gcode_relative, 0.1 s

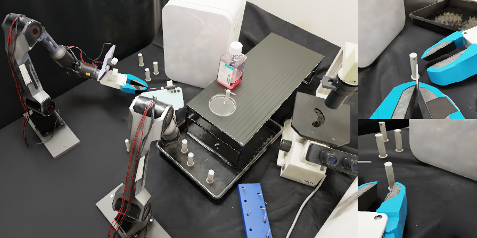R 407 51 30, 58 72 -38, 78 -63 -1, 27. L 375 122 62, 63 -66 -41, -74 -67 -4, 1. Camera -108 -562 904, 44 44 -79, 71 -71 0

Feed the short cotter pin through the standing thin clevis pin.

T1 G91 G1 X0.0 Y0.0 Z0.0 A0.0 B0.0 C0.0 S27.6
T2 G91 G1 X0.7 Y0.8 Z-1.2 A-0.1 B0.2 C0.5 S0.0
